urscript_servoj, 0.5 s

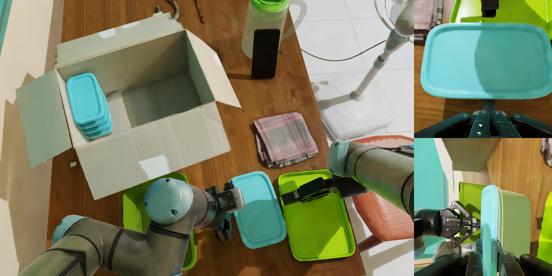R joints -107 -111 -129 -93 152 116, 304 -244 88, -13 97 -23, 3 -22 -97, 17. L joints -111 -92 -142 -23 70 -120, 286 -98 59, 6 -40 -91, -99 -12 -1, 0. Camera 119 -26 901, 41 -5 -91, -12 -99 0
servoj([-1.8644, -1.9362, -2.2513, -1.6169, 2.6585, 2.0220]) # right
rq_move(205) # right
servoj([-1.9437, -1.6138, -2.4813, -0.4065, 1.2144, -2.0986]) # left
rq_move(254) # left

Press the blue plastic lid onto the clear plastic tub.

rq_move(206) # right
servoj([-1.9560, -1.6262, -2.4728, -0.3970, 1.2174, -2.1119]) # left
rq_move(255) # left
